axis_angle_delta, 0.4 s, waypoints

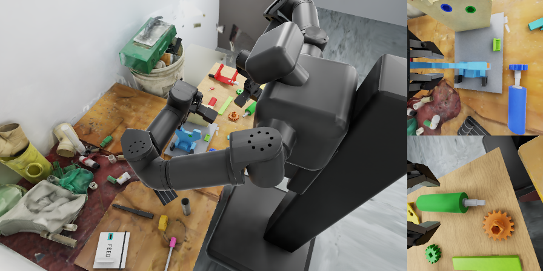R 162 -406 27, -9 -24 -97, 95 -31 -1, 67. L 383 -9 175, 25 3 -97, -8 100 1, 29. Camera -1 540 1028, 25 -52 -82, -90 -44 0

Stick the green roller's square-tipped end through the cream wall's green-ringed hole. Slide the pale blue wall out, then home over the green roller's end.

right position: -0.6 -1.0 -4.1; rotation: -0.29 -0.96 0.04 3.3; gripper: 6.5
left position: 0.9 0.0 -3.1; rotation: -0.71 -0.66 -0.25 0.2; gripper: 2.7
